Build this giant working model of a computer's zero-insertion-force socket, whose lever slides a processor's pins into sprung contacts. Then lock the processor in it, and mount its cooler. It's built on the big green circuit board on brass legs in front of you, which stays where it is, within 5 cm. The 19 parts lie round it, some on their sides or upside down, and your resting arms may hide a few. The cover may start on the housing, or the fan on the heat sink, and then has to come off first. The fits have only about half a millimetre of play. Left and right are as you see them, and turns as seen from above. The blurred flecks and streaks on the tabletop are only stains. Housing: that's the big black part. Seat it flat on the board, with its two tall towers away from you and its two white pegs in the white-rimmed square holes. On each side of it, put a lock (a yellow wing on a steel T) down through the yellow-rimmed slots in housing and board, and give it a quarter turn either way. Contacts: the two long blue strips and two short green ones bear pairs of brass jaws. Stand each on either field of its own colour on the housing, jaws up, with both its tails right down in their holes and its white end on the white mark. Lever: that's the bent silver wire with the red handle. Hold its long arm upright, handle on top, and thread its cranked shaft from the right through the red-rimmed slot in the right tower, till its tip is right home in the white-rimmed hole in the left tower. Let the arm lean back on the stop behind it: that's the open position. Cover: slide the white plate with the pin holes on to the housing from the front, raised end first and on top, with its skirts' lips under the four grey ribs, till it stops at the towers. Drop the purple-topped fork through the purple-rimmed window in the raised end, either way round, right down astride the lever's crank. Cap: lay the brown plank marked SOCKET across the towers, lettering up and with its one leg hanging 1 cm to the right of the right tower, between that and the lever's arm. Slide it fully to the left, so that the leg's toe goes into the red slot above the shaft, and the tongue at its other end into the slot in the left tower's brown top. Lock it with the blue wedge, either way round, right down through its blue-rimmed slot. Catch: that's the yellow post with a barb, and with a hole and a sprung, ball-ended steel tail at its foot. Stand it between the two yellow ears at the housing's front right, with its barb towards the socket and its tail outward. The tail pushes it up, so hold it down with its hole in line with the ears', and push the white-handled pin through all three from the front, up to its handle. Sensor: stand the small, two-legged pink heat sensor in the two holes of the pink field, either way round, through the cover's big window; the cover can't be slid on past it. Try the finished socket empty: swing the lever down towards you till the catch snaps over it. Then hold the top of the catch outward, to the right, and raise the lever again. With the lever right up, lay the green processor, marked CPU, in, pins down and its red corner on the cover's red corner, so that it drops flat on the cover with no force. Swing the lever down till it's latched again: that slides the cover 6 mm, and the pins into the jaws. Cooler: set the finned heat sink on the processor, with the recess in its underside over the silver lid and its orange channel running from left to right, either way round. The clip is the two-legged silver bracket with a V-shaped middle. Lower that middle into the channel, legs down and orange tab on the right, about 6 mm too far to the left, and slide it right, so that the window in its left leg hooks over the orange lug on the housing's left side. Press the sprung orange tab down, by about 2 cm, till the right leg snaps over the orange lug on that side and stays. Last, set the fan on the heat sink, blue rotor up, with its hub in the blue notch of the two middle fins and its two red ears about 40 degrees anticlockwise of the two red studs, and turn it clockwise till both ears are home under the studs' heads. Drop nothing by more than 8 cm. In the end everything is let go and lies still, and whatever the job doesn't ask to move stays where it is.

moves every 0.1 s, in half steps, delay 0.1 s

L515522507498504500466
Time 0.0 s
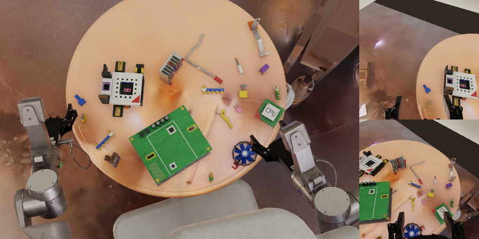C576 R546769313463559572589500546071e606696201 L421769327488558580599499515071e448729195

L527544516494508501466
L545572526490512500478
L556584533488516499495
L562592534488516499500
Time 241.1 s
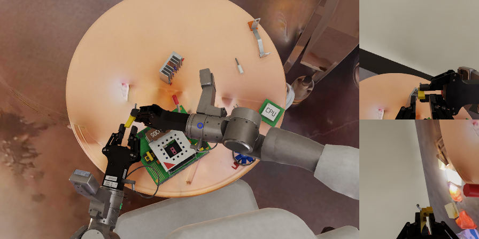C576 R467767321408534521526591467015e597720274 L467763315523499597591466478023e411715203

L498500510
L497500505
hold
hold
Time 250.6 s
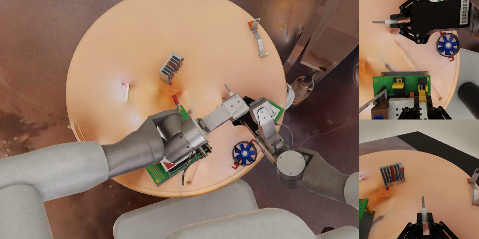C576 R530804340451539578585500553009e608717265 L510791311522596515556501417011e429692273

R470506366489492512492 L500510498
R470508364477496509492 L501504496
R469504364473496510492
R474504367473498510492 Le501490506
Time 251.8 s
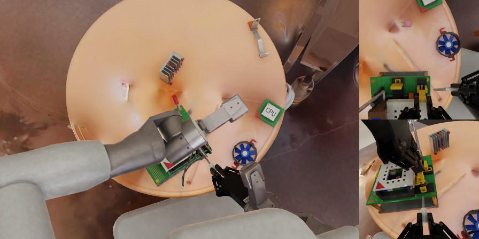C576 R517806295440549564580525555009e611716249 L510792311522596515556500417011e430691273

R501500504
R501500504
R501500504
R501500504
R501500504
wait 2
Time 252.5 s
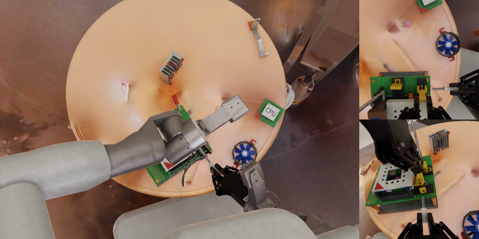C576 R517806296441549564580525555009e611717249 L510792311522596515556500417011e430691273

hold
L500502500500502500490
L500504500502504498490
L500508500
L498510500
L498508500
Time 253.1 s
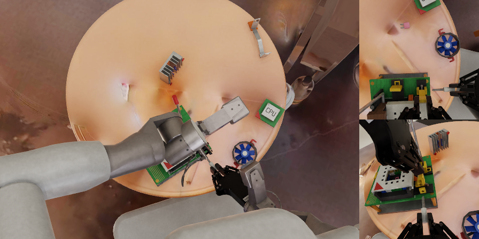C576 R517806296441549564580525555009e611717249 L511793311523596516555501416011e430691273

L498508500
L498508498
L498508498
L500500500
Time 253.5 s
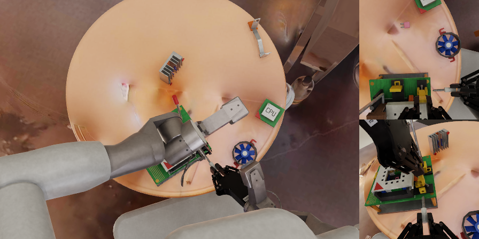C576 R517806296441549564580525555009e611717249 L510794311523596516555501416011e431691273

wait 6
L500498500
L500496500
hold
L500498500500500498490
L498500500
L498502500
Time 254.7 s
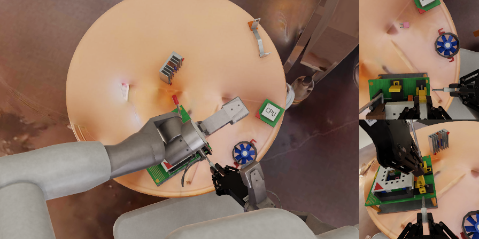C576 R517806296441549564580525555009e611717249 L511793311523596516555500416011e431691273

L498504500
L498506500
L500508500
L500508500
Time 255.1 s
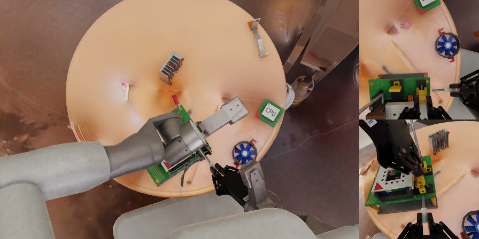C576 R517806296441549564580525555009e611717249 L510794311523596516555500416011e430692273

L500506500
L500506500
L500512500e500514492
L500516500e500516490
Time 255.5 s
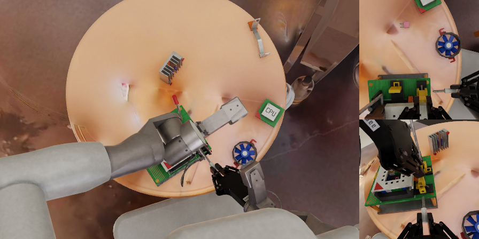C576 R517806296441549564580525555009e611717249 L511795311523596516555501416011e431692273

L498512498
L498508498
L498506500
L498506500
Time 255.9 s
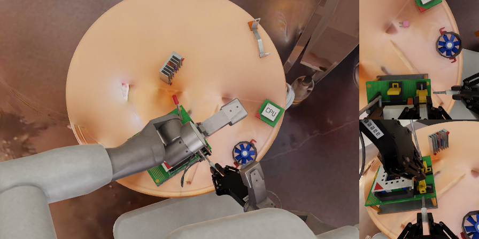C576 R517806296441549564580525555009e611717249 L511797311523596516555500416011e431694272

hold
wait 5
R498500502502502502491
hold
R497502505
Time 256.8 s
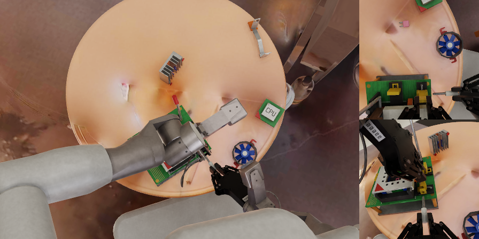C576 R517806296441548565580526554009e611717249 L510797311523596516555500416011e431694272

R496502509
R495500511
R496502509
R496502507
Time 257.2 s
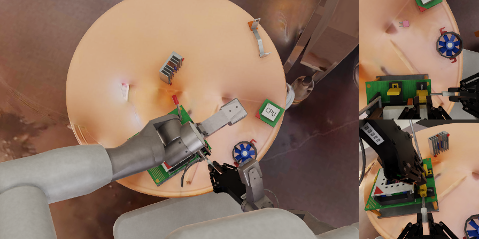C576 R516806298441548565580526554009e610717249 L510797311523596516555500416011e431694272

R497502505
R499502506
R498502508
R496500509
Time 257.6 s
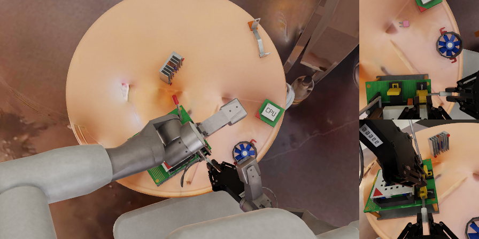C576 R515806299441548565580526554009e609718250 L510797311523596516555500416011e431694272

R496500509
R496500507
R496500507
R496500507
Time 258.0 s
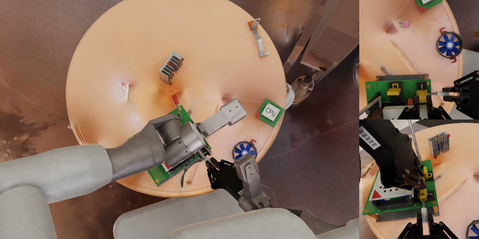C576 R514806300441548565580526554009e609718250 L510797311523596516555500416011e431694272

R494500511
R493500513
R493500513
R494500511
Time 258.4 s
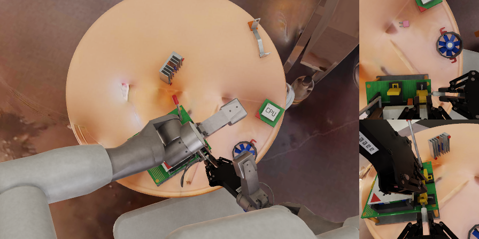C576 R513806302441548565580526554009e608719251 L510797311523596516555500416011e431694272

R494500511
R494500509
R496500507
R497500505
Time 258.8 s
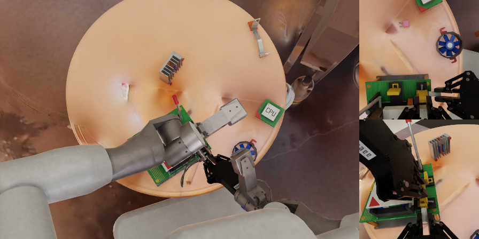C576 R512806304441548565580526554009e607719252 L511797311523596516555500416011e431694272

R499500504
hold
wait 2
R500500502500500500514 L500500500500500500514
R500498502500500500507 L500500500500500500509
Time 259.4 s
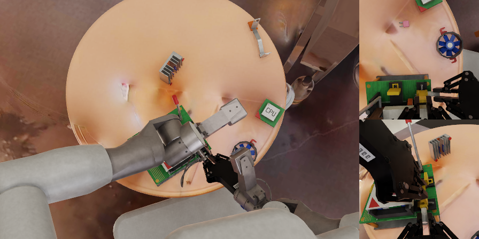C576 R511806304441548565580526554010e607719252 L510797311523596516555500416012e431694272

R500498502500500500505 L500500500500500500507
hold
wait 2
R505498497 L498492498
R508496492 L497488497
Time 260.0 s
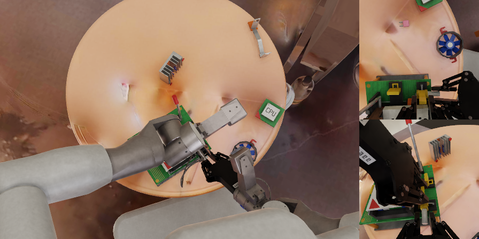C576 R511806304441548565580526554017e607719252 L510797311523596516555500416020e431694272

R513494487 L494482499
R516492483 L492478500
R516490481 L492474498
R517488477 L492472498
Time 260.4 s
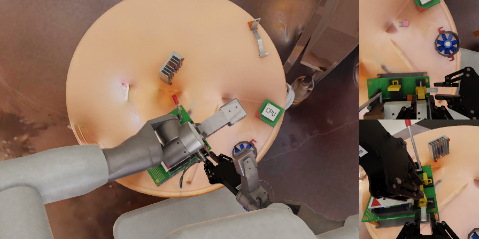C576 R513804303441548565580526554017e610717252 L510794310524596516555500416020e428693271

R517468496495498493500 L471482481505492497500
R517448514488496487500 L448492466508484493500
R521418544480494479500 L422504438506474489500
R527402561475492472500 L408502424509470486500
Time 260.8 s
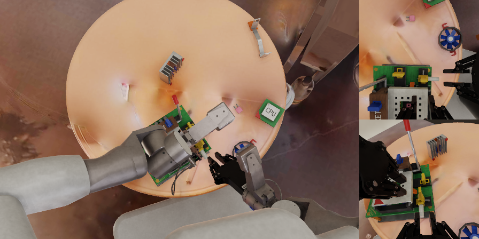C576 R517798302444558560581524553017e616712255 L502791306525594522562502421020e419693265

R531416585471490465500 L398506414511468486500
R537452594466490458500e502476564 L400508414509468486500e410502368
R538468609467490456500e472508563 L416532424506474489500e439506384
R537478613466490458500 L428554437504478491500
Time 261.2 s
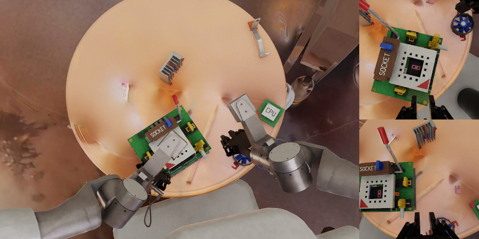C576 R526788315462585536583514554017e621704268 L483792293528588537577502437020e401694243

R532516607469492463500 L451552454501484494500
R529548603473494465500 L460546467500488498500
R521584572475496472500 L485522486
R511604552482498480500 L492512490
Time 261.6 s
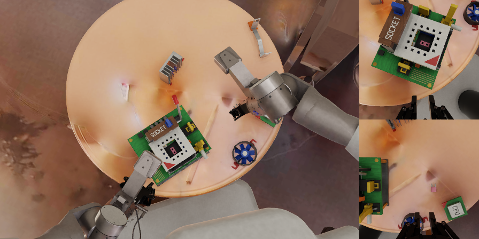C576 R533795333486598512581505558017e607709283 L475800285528586543583500445020e397696233

R514608532487498483500e427500562
R515598526489496485500e428492558
R515570526493496486500
R510548521496498489500
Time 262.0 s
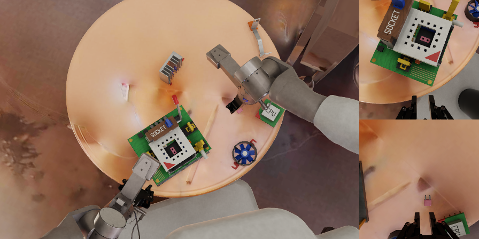C576 R535815339497600501580502559017e592711293 L474801285528586542584500445020e397696232

R502524509
R503508505
R502502502
hold
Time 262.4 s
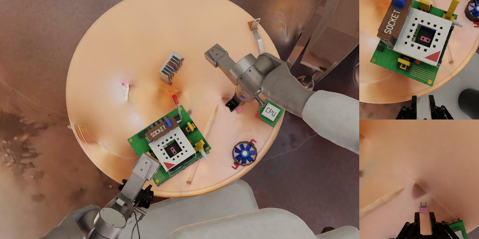C576 R536819341500600500580500560017e587711296 L474801285528586542584500445020e397696232

R502504498
R502504498
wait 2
R502508500500500500506
R500512500500498500506
R500510500
R500510502
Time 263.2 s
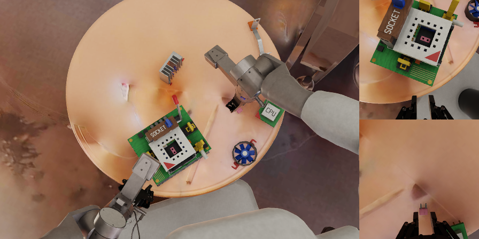C576 R536821341500600500580500560021e586711296 L474801285528586542584500445020e397696232

R500512502500498500500e491490514
R500510502e493488515
R503508505
R502510502
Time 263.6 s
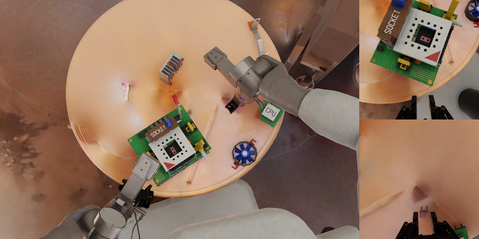C576 R536823341500600500579500561022e584710298 L474801285528586542584500445020e397696232

R500512500500498500500
R500510500
R500510502
R500510502
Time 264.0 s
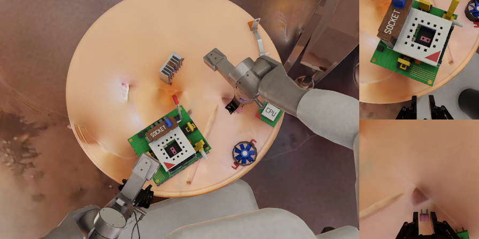C576 R536825341500600500579500562022e583710298 L474801285528586542584500445020e397696232

R500508502
Re496492509
Re498492510
R500500500
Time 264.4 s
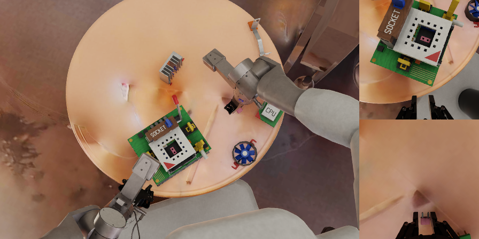C576 R536826341499600500579501562022e582710299 L474801285528586542584500445020e397696232

hold
hold
hold
R498500500500500502484
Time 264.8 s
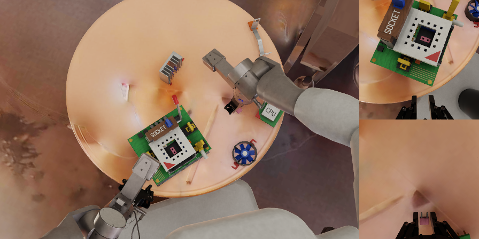C576 R536826341500600500578500562022e582709299 L474801285528586542584500445020e397696232

R498500500500500502484
R502502500500500500491
R502500500500500498491
R502500500500500500491
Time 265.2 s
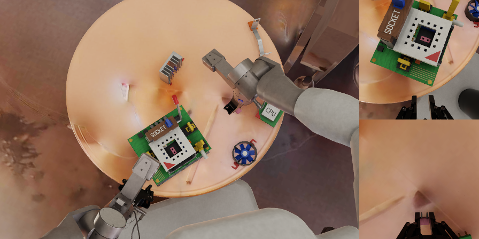C576 R535826341499600500578501562016e582709299 L474801285528586542584500445020e397696232

hold
hold
hold
hold
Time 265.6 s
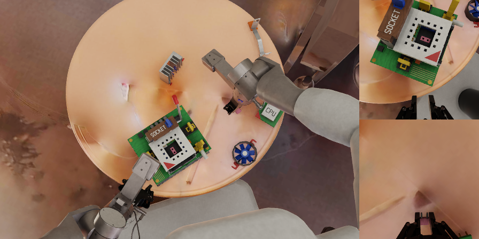C576 R535826341499600500578501562016e582709299 L474801285528586542584500445020e397696233

R504494501 L497492514508506512495
R504488501 L494484525517512526495
R500482500 L500474539526520539500
R498478502 L502470546531524544500
R498470502 L504470548533524546500
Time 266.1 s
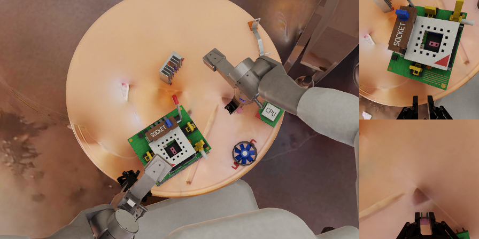C576 R536824341499600500578501562016e584709299 L471798291513584553575527440016e400698237

R500464502 L499470549532524548500
R480460526505500507490 L500472547532524548500
R462460551507500514490e499476522 L497472549532524550500e536532514
R435446572513498523490e496472526 L498474547532524550500e535532508
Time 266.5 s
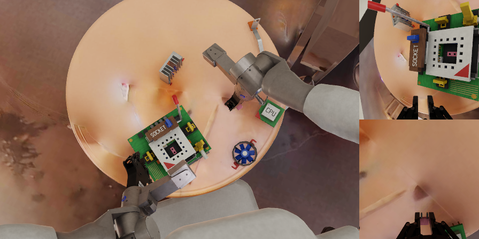C576 R533818343496600501578502562016e587707300 L470790303496569572548565441016e407703244

R421434579518498529490 L494476546532522548500
R401428550518498531490 L496474548532524550500
R387426518516498530490 L496474548532524550500
R378428496503500525490 L495472552534524550500e526520504
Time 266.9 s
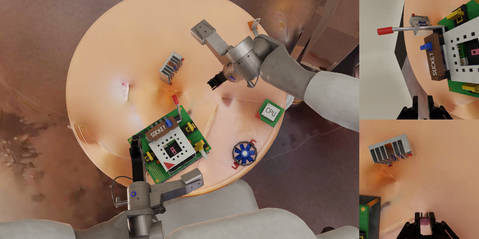C576 R516805355477596512576510564016e586703304 L469784313488546588510589455016e414708247

R382432486491502521490 L493472552534522550500e521518498
R375428483482504517490 L487480542529518545500
R376428479475506511490 L493478539527518543500
R378434461476506509490 L495482532521514533500
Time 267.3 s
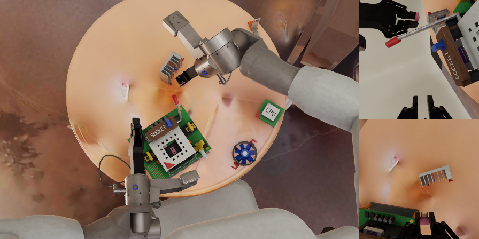C576 R493792351465594505576525560016e579704305 L468778323491521597473594478016e418710248

R381440443478504507490 L499486524515510524500e505508495
R396452432480502506490 L499492512508506512500e499510485
R408460433482504506490 L491502502
R434472448487502505490 L496504499
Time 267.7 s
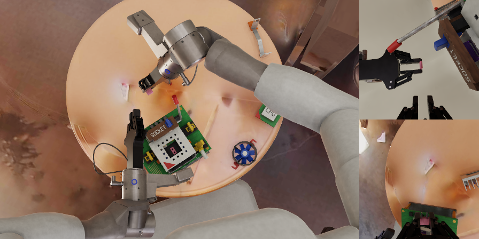C576 R472781340461592492577537553016e565705305 L468776327496510599459591489016e420711249

R453482461491500504490
R478490481e488490508
R490496492e498488510 Le498504489
Le498504489
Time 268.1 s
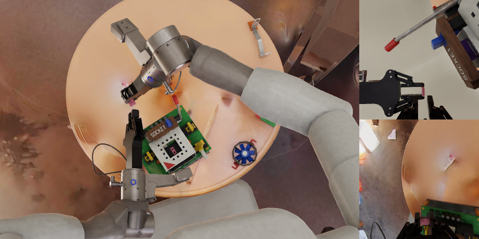C576 R464778333459590487576541550016e560705304 L468776327496510599459591489016e420711248

R501498504 L494502499
L496500499
hold
hold
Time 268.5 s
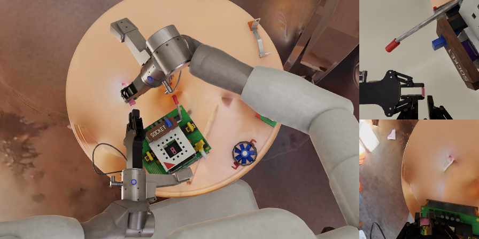C576 R464778334459591487576541551016e560704305 L468776327496510599459591489016e419712247

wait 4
L499502506
L497504512
L499502512
L501500513
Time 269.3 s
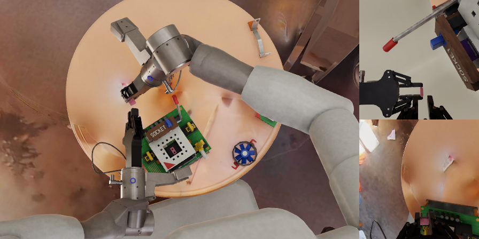C576 R464778334459591487576541550016e560704305 L467777328495511599459591488016e420712247

L501502513500498500500
L502502511e503504495
L504500511
L499504512
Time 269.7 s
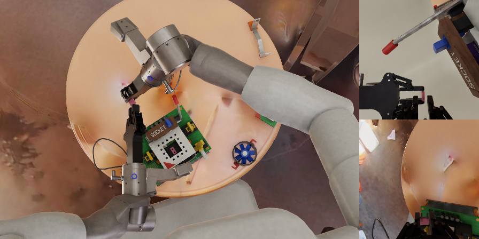C576 R464778334459591487576541550016e560704305 L467777330495510599459591488016e421712248

L498502510
L502500511
L501500513
L501500513
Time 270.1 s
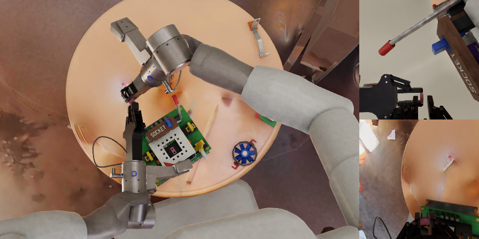C576 R464778334459591487576541550016e560704305 L467777332494511599459590488016e421712248

L502500509
L501500504
hold
hold
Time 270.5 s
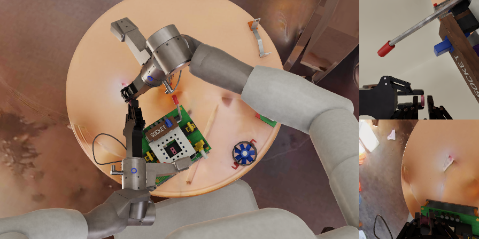C576 R464778334459591487576541550016e560704305 L467777333494511599459590488016e422712249

hold
hold
L502502500498502498484
L502502502500502498484
L500500502500500500494
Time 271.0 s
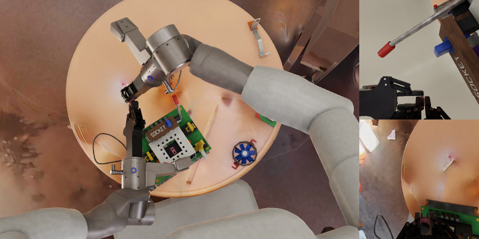C576 R464778334459591487576541550016e560704305 L467777334495511599460591488006e421712249

hold
hold
hold
R498500498500500500514
R500500498500500500507
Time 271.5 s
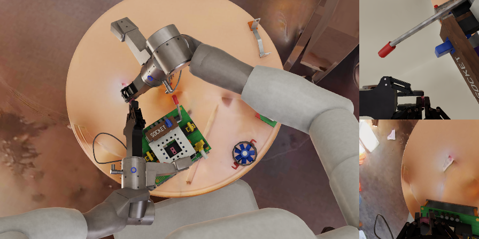C576 R464778334459591487576541550017e560704305 L467777334495511599460591488005e421712249

hold
hold
hold
hold
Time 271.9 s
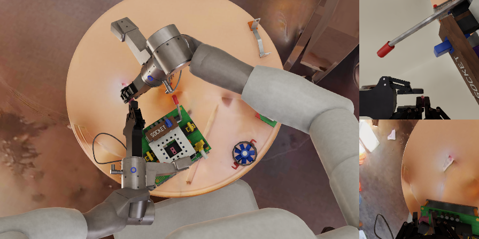C576 R464778334459591487576541550023e560704305 L467777334495511599460591488005e421712249

hold
R502496500
R504490501
R505484503
R507480504e513480517
R511474506e518476520 L508490493488506499496
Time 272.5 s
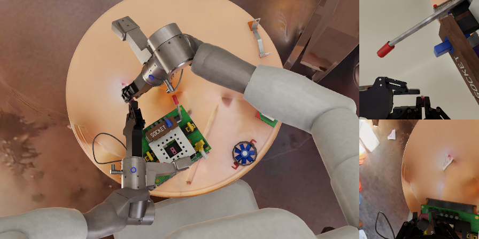C576 R465776334459590487576542550023e561704306 L467777334495511599460591488005e421710250

R516470512 L513480487477512501496
R533468519504500501500 L520464484465518500496
R551466528505502505500 L523460478457522501496
R584460535510504510500 L527458479457526501496
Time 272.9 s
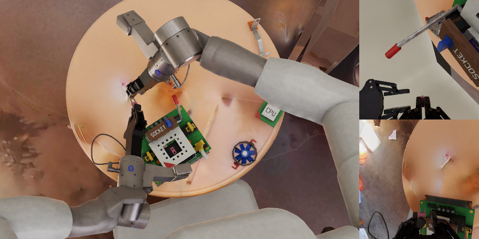C576 R470770336458590488576542550023e569700308 L470775330503532595458586472005e414697258

R602456529511504515500e632474494 L527470479455526500496
R613474490513504515500e652478470 L525478481454524502496e483380531
R616490456517504514500 L527480481456524503496e483396513
R609500424515504516500 L520486482457522501496
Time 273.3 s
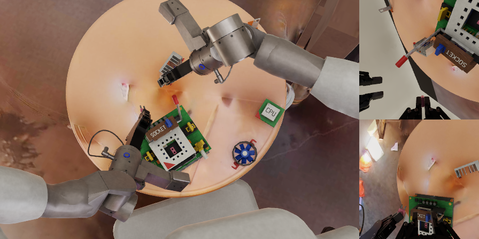C576 R489762338448586498573545552023e594696304 L476772324518563576451572452005e410672268

R606504419513504517500 L522490482457522501496
R599520413513502515500 L522492482457522501496e495440497
R595538412512502513500 L524492483457524501496e492464492
R567574410506502510500 L521492488457520501496
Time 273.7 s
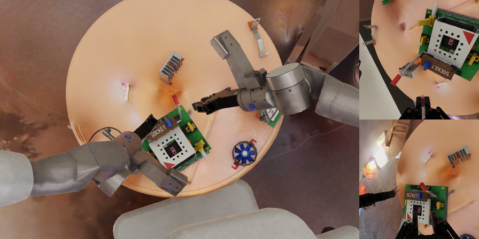C576 R508763324437577510568548556023e619690289 L481772318528584546441553439005e410657269

R547604416501502504500 L521490488457520501496
R525616422500500502500 L525500487457522501496e517512514
R519620432500500502500e489552465 L523510489457522501496e522538519
R511620431499500504500e481562463 L528532484455520498496
